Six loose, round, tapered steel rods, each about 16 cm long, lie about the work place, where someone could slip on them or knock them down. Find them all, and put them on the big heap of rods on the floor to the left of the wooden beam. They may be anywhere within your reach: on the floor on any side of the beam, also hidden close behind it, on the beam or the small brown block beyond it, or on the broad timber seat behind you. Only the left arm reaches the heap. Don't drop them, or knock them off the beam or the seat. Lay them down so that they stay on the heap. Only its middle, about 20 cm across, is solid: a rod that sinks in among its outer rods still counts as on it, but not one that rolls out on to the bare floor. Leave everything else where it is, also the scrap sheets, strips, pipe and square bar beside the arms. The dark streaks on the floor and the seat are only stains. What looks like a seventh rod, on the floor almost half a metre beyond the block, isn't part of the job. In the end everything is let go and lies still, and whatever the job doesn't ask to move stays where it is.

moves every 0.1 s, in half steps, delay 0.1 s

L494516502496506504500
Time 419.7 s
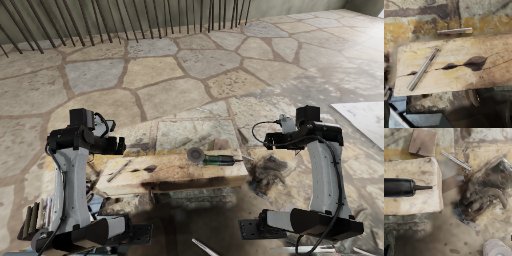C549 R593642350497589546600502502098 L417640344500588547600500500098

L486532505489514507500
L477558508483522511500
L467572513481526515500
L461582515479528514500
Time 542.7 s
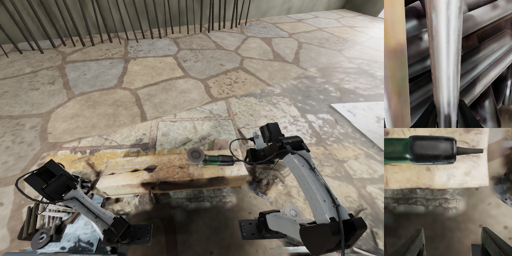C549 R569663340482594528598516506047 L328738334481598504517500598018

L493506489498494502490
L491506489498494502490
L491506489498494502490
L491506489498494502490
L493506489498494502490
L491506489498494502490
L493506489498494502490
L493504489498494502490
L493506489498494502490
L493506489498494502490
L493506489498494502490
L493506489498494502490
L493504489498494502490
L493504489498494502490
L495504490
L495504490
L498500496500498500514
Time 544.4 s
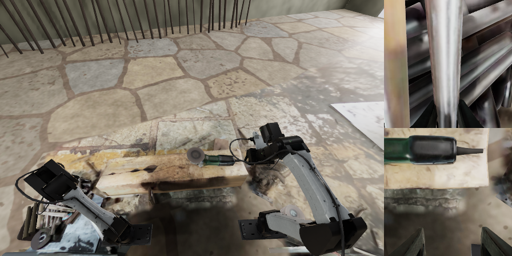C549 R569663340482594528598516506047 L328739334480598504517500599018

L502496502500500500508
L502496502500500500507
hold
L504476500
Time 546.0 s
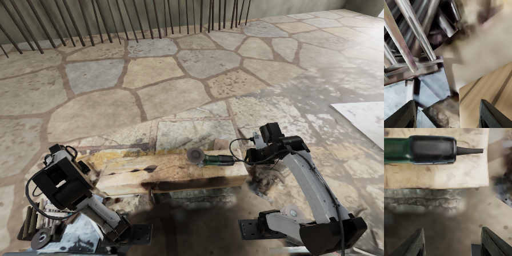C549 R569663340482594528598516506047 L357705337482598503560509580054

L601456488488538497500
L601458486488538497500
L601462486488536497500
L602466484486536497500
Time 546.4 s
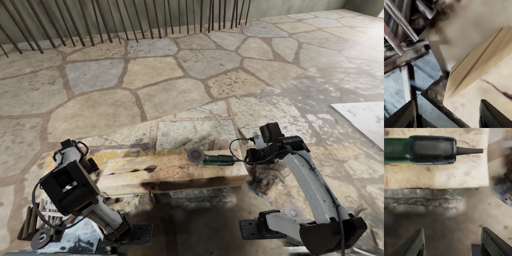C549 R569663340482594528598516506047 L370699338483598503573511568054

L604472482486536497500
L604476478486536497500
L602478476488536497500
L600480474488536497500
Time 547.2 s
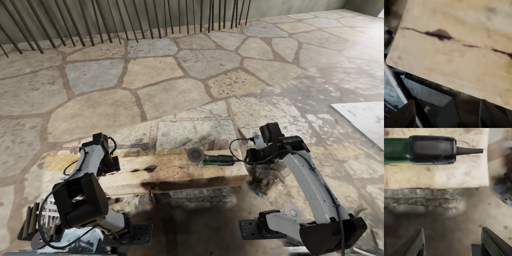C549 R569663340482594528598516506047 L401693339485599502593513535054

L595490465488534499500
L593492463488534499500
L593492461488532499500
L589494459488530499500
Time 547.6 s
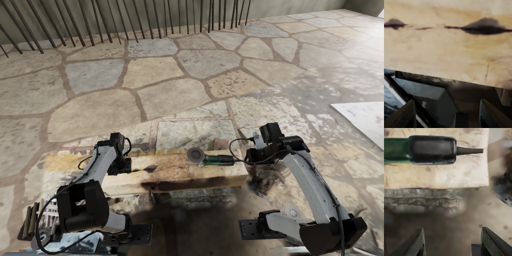C549 R569663340482594528598516506047 L416692338486599501598514515054

L588494455488530499500
L586494450488530499500
L584494448490530497500
L582494446490532497500
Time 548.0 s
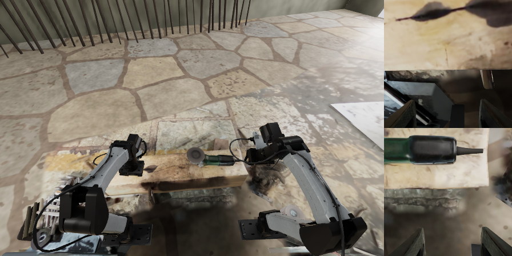C549 R569663340482594528598516506047 L431692335486599501599514496054

L581496444490532497500
L579496444488530497500
L577498440488530497500
L575498436488532497500
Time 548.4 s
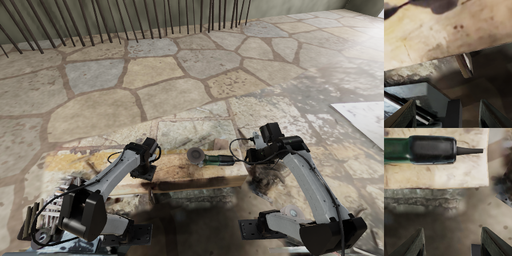C549 R569663340482594528598516506047 L445691330486599501596513476054

L571496437488530497500
L567496433488530497500
L566496431488532497500
L566496427488534497500
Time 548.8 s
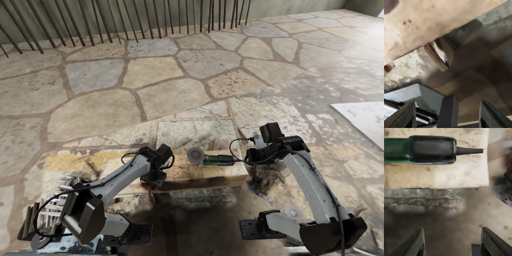C549 R569663340482594528598516506047 L457691324487599502590512458054

L564496425488534497500
L558496422488534497500
L554496420488536499500
L549496416488536499500
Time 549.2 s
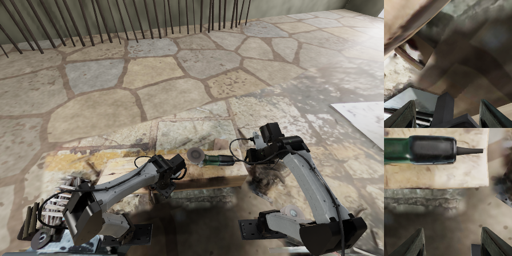C549 R569663340482594528598516506047 L469692314489599502579510439054

L545496411488536499500
L536496419488532499500
L531496416490532501500
L527496412490532501500
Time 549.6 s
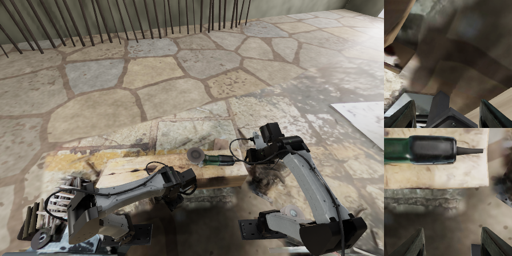C549 R569663340482594528598516506047 L477692302491600502565507424054

L523496415490530501500
L517496413490530501500
L513496411492530501500
L511496407492532501500
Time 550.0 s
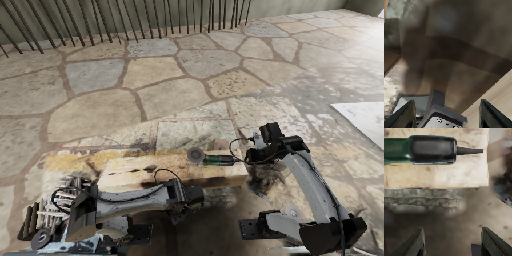C549 R569663340482594528598516506047 L483692290492600502549506413054

L507498404492532501500
L505498406492530501500
L505498406492530499500
L505498404492530499500
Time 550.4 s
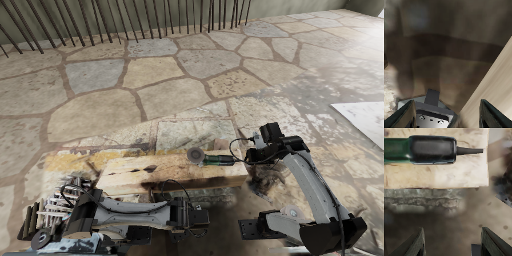C549 R569663340482594528598516506047 L485693275492600502531504405054

L505498404492530497500
L503498404492530499500
L501500406492530499500
L499500406494530500500
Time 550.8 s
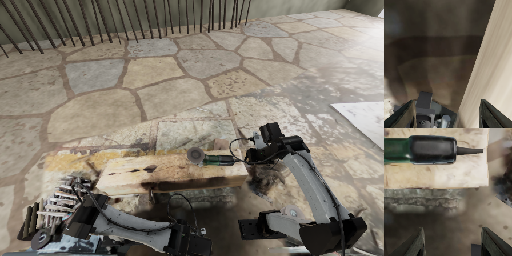C549 R569663340483594528598516506048 L487693260493600502513502401054

L497500406494530498500
L495498405494530498500
L495498405494530498500
L495500407494530500500
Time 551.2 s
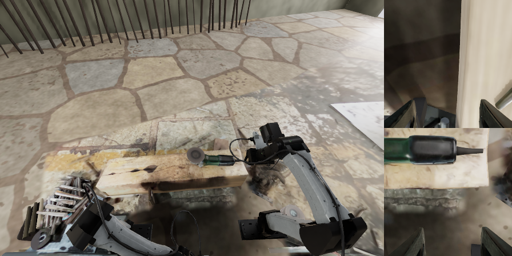C549 R569663340483594528598516506048 L487694245496600502494502400054

L493504407494532500500
L489506407496532500500
L489504411496532500500
L488506419496532500500
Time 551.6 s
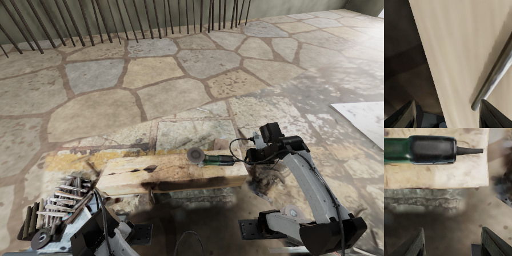C549 R569663340483594528598516506048 L487695230497600502476501403054

L489506431496530500500
L488508445498528500500
L489504463498520500500
L490506471498520500500
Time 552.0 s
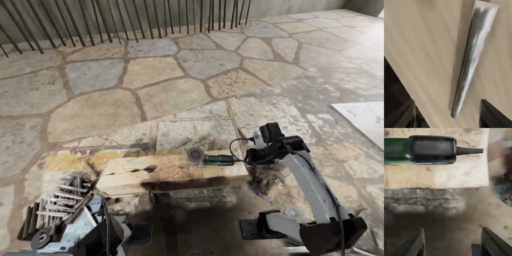C549 R569663340483594528598516506048 L486697221498600501465500406054

L492506475498520500500
L492508473500522500500
L492508475500520500500
L492504479500518500500
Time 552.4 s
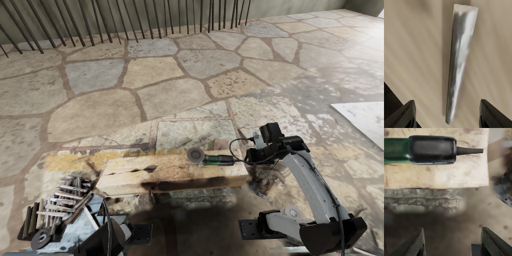C549 R569663340483594528598516506048 L486699217499600501458500409054

L493506485500518500500
L493508487500518500500
L493512489500520500500
L492510493500516500500
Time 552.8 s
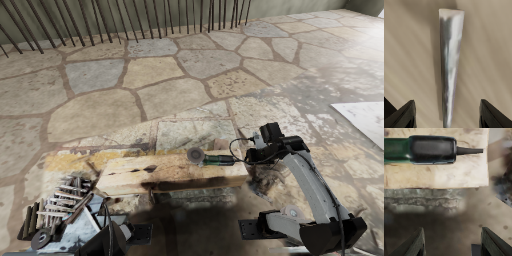C549 R569663340483594528598516506048 L486701215499600500453500412054

L492506497502514500500
L490504501502510502500
L488504503504508502500
L488504503504508502500
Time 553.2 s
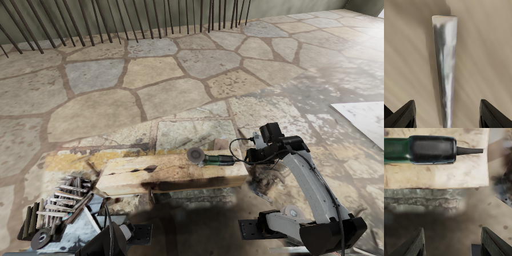C549 R569663340483594528598516506048 L487701214500600500451500413054

L488504503504506502500
L488504503504506502500
L488502503502506502500
L488502503502506502500
L488502503502506502500
L488502505504506502500
L488502505504506502500
L488502505504506502500
L489502507504506502500
L489502507504504502500
L489502507504504502500
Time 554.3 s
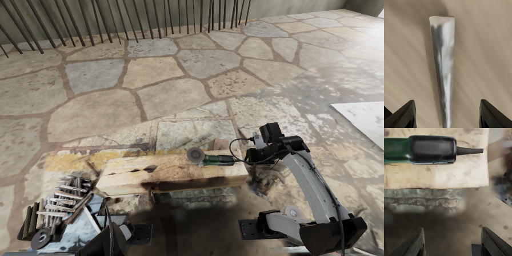C549 R569663340483594528598516506048 L487701214500600500450500414054

L489502507504504502500
L489502507504504502500
L489502507
L489502507504504502500
L489502507
L489502507
L491502507
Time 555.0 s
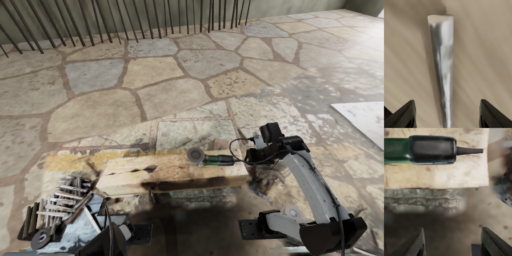C549 R569663340483594528598516506048 L486701214500600501448500414054

L496500506
hold
hold
hold
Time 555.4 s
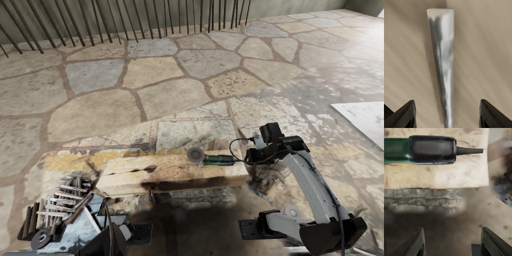C549 R569663340483594528598516506048 L485702215499600502448501415054

L500504502
L500508504498498502500
L500512504
L504512500
L506514494494498498500
L509512493494498498500
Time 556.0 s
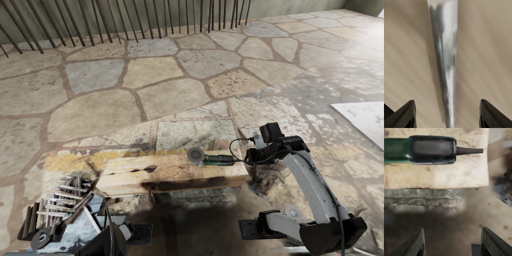C549 R569663340483594528598516506048 L484704216498600503448501415054

L509514493494496498500
L511514493494496498500
L509516493494496498500
L509518493494496500500
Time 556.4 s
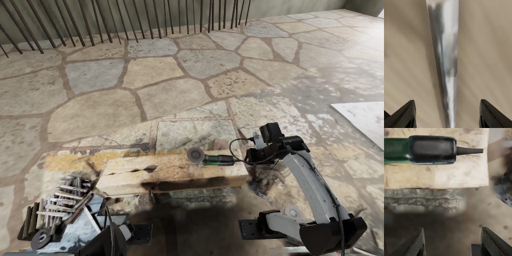C549 R569663340483594528598516506048 L484706217498600503448501415054

L509520493494496500500
L509518493496496500500
L508522495
L509524493
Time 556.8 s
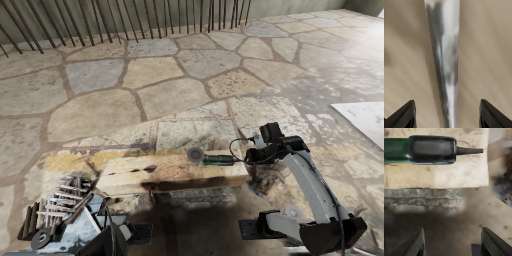C549 R569663340483594528598516506048 L484708216498600502448501415054

L508522495
L508522495496496500500
L509522493494496500500
L509522493496496500500
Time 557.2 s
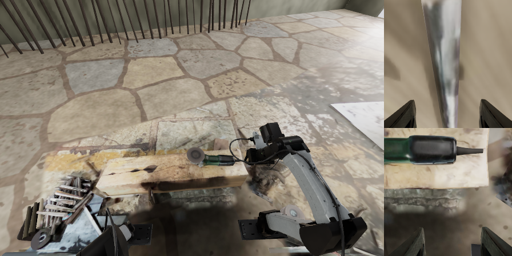C549 R569663340483594528598516506048 L483710217498600502448501415054

L509524493496496500493
L509524493496496500493
L508522495496496500500
L508522495496496500491
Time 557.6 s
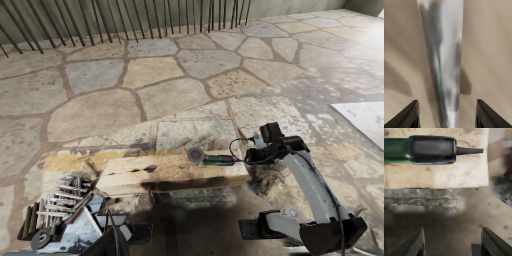C549 R569663340483594528598516506048 L483713217498600503448501415048

L508522495496496500491
L508522495496496500495
L506522494496496500500
L506524496496496500500
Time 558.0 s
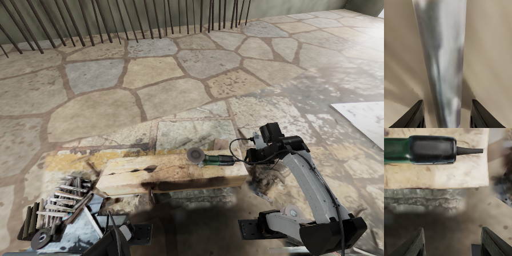C549 R569663340483594528598516506048 L483715217498600502448501415040

L500500500500500500500
L500500500
L500498500
L504496500
L504494500
L504494500
L504492500
L506492500
L506492500498498500460
L504492500498498500460
L504492498498498498482
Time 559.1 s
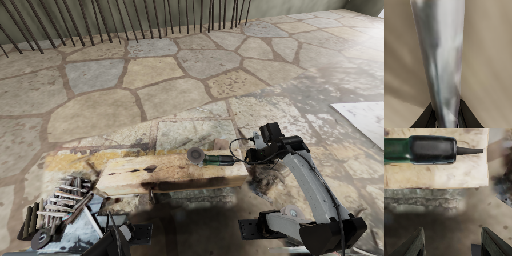C549 R569663340483594528598516506048 L483715217498600503448501415019

L504492498498500498482
L506492498498498498482
L506472498
L506452498
L509430515498484500490
L514412525494470498490
L519412544490460495490
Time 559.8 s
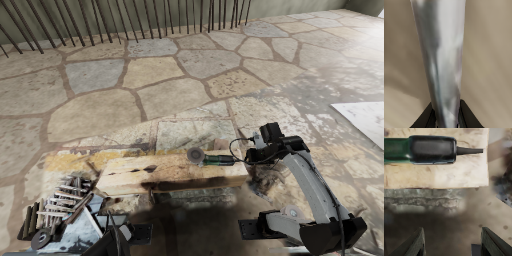C549 R569663340483594528598516506048 L482711219495600506450502414019

L523420564488454495490
L518438578490452497490
L507456585492456499490
L501466584494458502490
